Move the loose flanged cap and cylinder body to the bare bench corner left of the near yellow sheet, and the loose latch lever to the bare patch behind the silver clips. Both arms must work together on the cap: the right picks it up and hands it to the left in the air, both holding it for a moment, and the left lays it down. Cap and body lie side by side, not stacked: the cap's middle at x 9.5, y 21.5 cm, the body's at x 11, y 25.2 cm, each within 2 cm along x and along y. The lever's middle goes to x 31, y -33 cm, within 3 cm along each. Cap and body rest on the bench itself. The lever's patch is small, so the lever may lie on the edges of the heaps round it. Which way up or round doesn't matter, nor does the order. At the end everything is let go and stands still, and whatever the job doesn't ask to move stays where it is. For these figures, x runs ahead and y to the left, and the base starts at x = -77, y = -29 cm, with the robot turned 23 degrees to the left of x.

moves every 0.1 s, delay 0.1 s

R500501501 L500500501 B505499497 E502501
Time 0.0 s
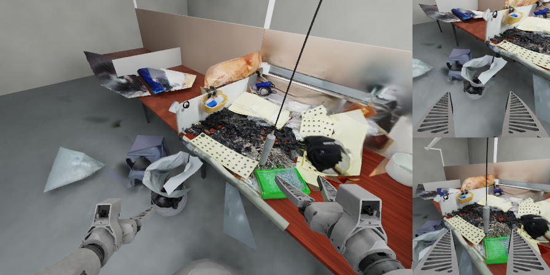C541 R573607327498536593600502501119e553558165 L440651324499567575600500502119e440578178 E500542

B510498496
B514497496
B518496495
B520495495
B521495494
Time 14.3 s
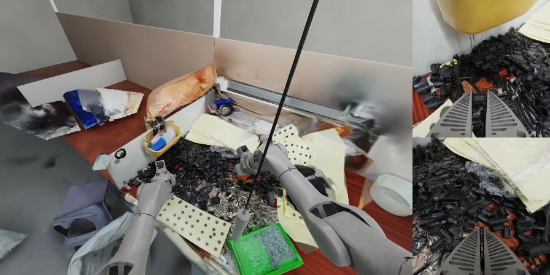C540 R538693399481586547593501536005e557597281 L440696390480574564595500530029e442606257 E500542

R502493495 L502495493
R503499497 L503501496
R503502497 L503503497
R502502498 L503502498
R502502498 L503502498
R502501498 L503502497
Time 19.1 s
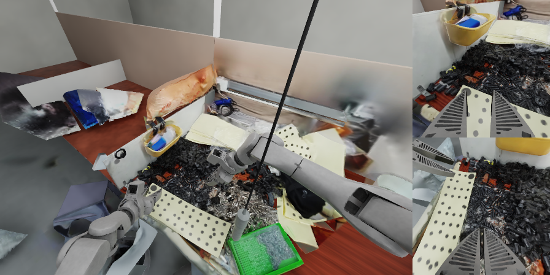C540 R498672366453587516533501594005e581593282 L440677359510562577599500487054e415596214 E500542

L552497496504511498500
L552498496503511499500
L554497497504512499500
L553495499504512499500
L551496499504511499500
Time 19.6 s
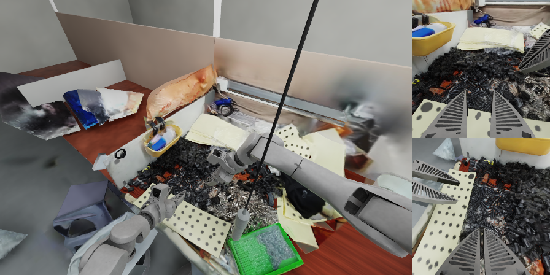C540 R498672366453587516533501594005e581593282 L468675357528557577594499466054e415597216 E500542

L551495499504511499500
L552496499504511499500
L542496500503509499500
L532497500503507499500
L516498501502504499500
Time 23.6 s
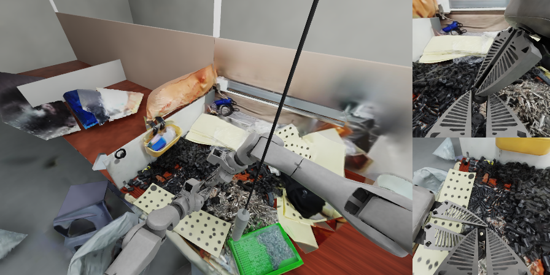C540 R498672366453587516533501594013e581593282 L499678366545551574585501448032e421603233 E500542

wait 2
R503494500
R506488499
R514485501500503500506 L489500500499496500490
R520484504499506500506 L477501500498492500490
R528493505497510500516 L461505498496487501490
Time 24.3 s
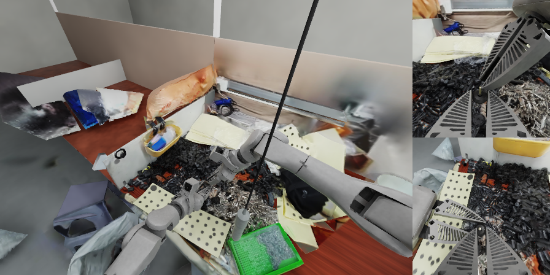C540 R502668366454587517536500593016e583592282 L497677366543551575587500450032e421603232 E500542

R534499508496512499514 L452507497495484501490
R539508510495515498519 L448507496494482501490
R541513513495517499513 L448508495494481501490
R541520513494517499513 L447508495494481501490
R540524512494517499508 L445508494494481500490
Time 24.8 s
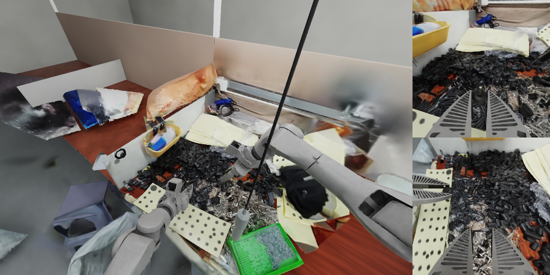C540 R518668372460589522555504584041e585593280 L475678366521556580597499475032e425603224 E500542

R541525514495517499508 L444507495495480500490
R541527513494516499505 L445507495495480501490
R538526513494515499506 L448509497494481500490
R535522515496515499500 L449511500494481499490
R527515514497512500500 L451513505495480499490
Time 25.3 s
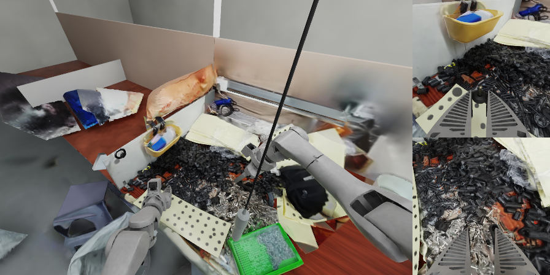C540 R542682379470593523578509562053e581594281 L444682365491564576599500512032e434604221 E500542

R520512511498509500500 L454516507495480499490
R510504509499505500500 L457516509495481498490
R502500505 L459516510496482497490
R499498503 L461516510496482497490
R499499501 L461516510496482498490
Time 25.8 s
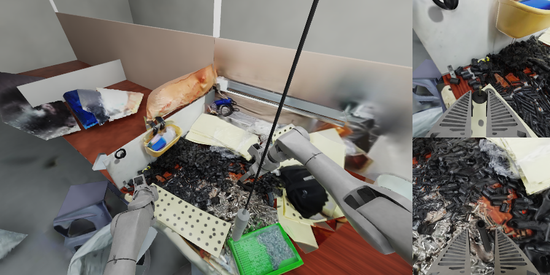C540 R549687383473593524584510553054e577593284 L420690368468570564590500545032e442607232 E500542

R499499501 L469511511497486498490
L477507510498489499490e494500527
L487502506499494500490e492500514
L492499503
L498499501
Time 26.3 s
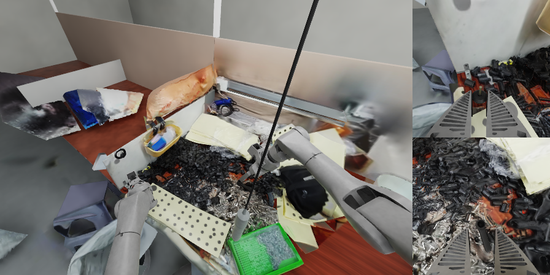C540 R549687383473593524584511553054e577593284 L409695371459574553580501561032e443608244 E500542

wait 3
R497506502 L497504501
R495513504 L495509502
R494520505501499500493 L494514504
R493524506501499499492 L492516505501500499490
R495522505500499499494 L493515504e487499507
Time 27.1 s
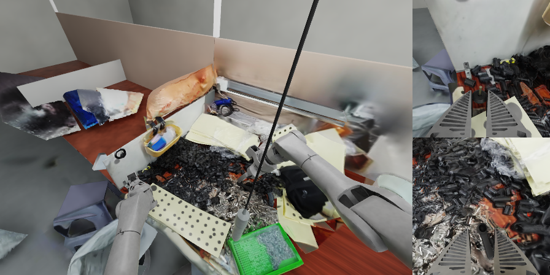C540 R546692384472593524584512553048e574593285 L407699372459574553579501561032e442608246 E500542

R495517504 L495514503e488499507
R497513504 L496510502
R498512503 L498507502
R499509503 L501503502
R500507502 L502501502
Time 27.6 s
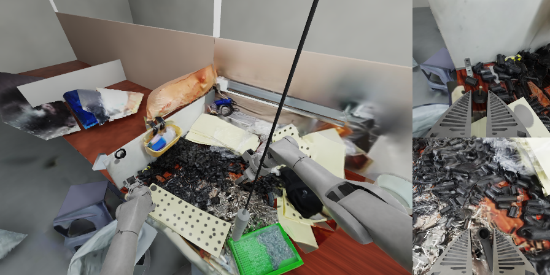C540 R544699386471593524583512554045e569592288 L405705372458574553579501561031e439607248 E500542

R501505501 L502500502
R503503500 L502500501
R503502500500500498470 L502500501501500500514
R503502500500500498470 L502500501501500500511
R502501500500500499488 L502501500500500500508
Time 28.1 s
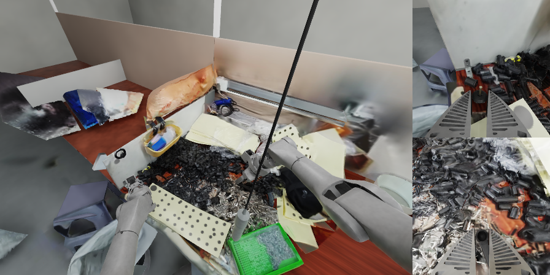C540 R543700387472593524584512554027e568592289 L405704373458573554579500561037e439607249 E500542

R504502499500500499490
R503502499500500499490
R502501499500500499490
R501495500 L502494497
R500489501 L504488494
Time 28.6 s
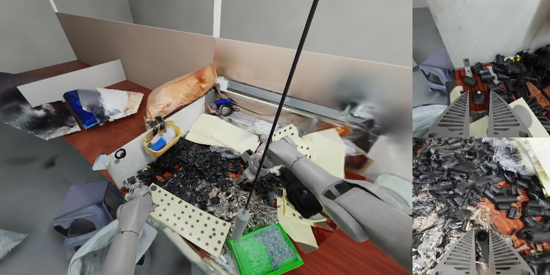C540 R544700387473593524584511554027e568592289 L405704373458573554579500561041e439607248 E500542

R500483502 L509481487e500501481
R500479502 L512476482e501501476
R500480503 L512473478
R500482503 L515472477
R500488503 L517477479
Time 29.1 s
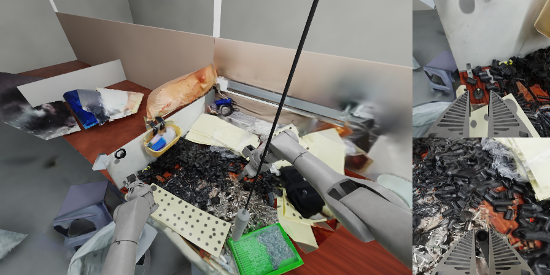C540 R544693387474593524583510554027e570591289 L409693368458573554579500561041e440608240 E500542

R499493503 L514482482
R498497502 L508491488
R498497502 L503498494e496499496
R498497502 L501501498e494500499
R497497501 L498500499
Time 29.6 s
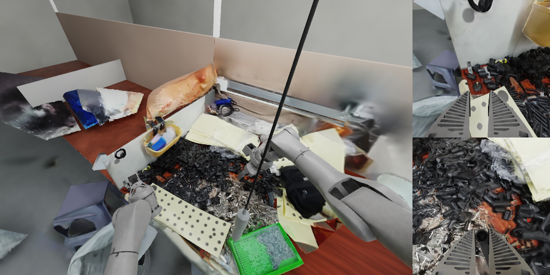C540 R545691388474593524584510554027e571591289 L415686362459573554579500561041e443607233 E500542

R498498501
hold
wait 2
R499501504502497498490
R498502507504495496490
R497504513507491493490
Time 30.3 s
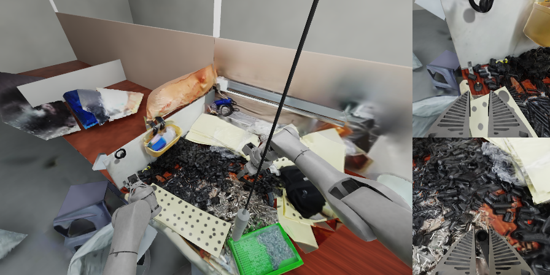C540 R544690389473593525583509555027e571591289 L415686362458573554579500561041e443607233 E500542

R496504517509489490490
R495503519510488489490
R493502520510488490490
R492504520509489491490
R494506518509489491490
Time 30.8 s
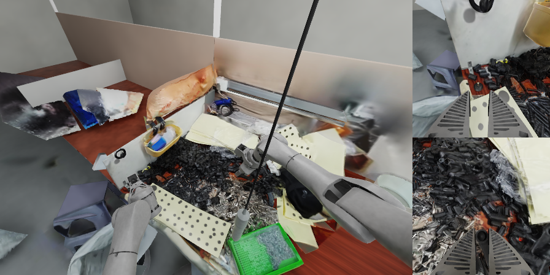C540 R542692395482593533572489568027e570592288 L415686362458573554579500561041e442607233 E500542

R495511515507492494490
R496515513504495496490
R498516509502498497490
R497513507
R498510504
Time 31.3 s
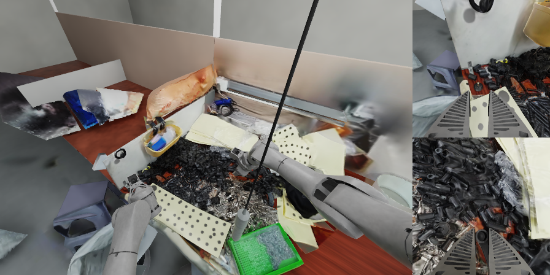C540 R540699402487591540563477574027e564592289 L415686362458573554579500561041e442607233 E500542

R498507503
R499503502
hold
R500500502501499499514
R500500502501499499511
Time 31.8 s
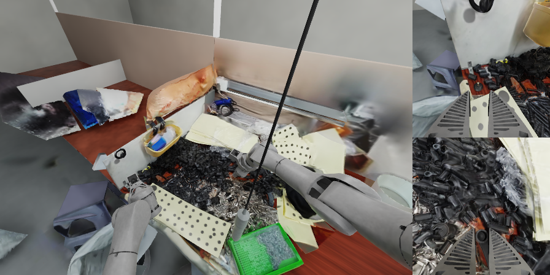C540 R540702402487591540563477574027e562591290 L415686362458573554579500561041e442607233 E500542

R500500501500499499508
hold
hold
hold
R500494497
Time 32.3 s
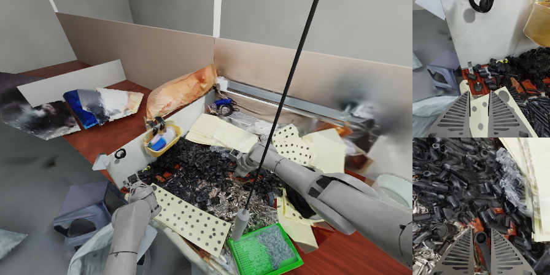C540 R540701403487591540563476574036e562591290 L415686362458573554579500561041e442607233 E500542

R501488494
R507481487
R512475482
R517472479
R519472476
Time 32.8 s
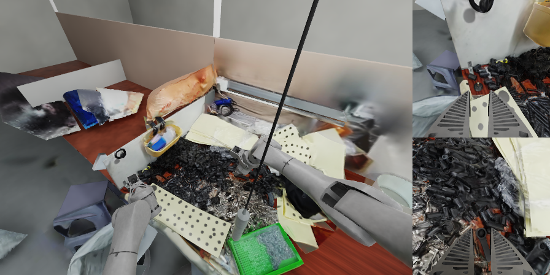C540 R541691399487590540562476575036e571593286 L415686362458573554579500561041e442607233 E500542

R518477478
R515481481
R508491488
R504499494
R501502497
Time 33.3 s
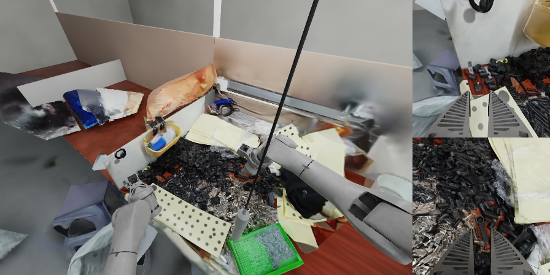C540 R546682392488591541562475575036e582594280 L415686362458573554579500561041e443607233 E500542

R501501498
R501501498
R500501498
hold
hold
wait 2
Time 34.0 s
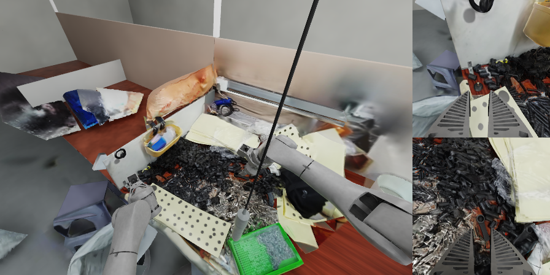C540 R547682391487591540562476574036e582594280 L415686362458573554579500561041e443607233 E500542

hold
hold
hold
hold
hold
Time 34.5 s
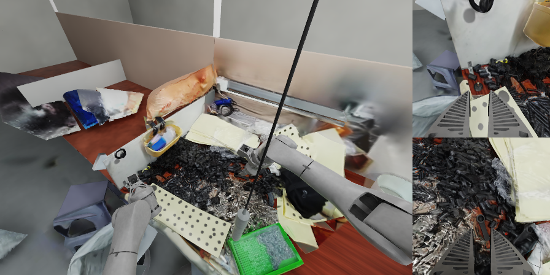C540 R547682391487591540562476574036e582594279 L415686362458573554579500561041e443607233 E500542

hold
hold
hold
hold
hold
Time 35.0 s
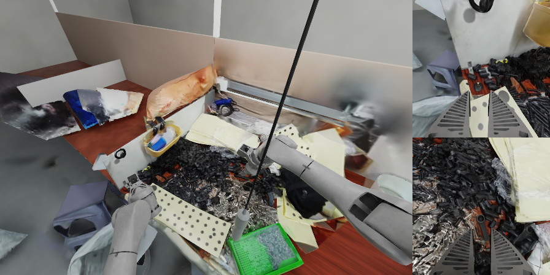C540 R547682391487591540562476574036e582594279 L415686362458573554579500561041e443607233 E500542

done
